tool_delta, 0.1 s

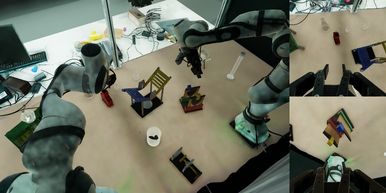R 350 840 805, 45 84 -32, 39 14 91, 39. L -216 744 621, -6 96 29, 91 -7 41, 40. Camera 1154, 0 80 60, 100 0 0

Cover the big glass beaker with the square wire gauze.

R475558510505518504501 L500500500500500500499
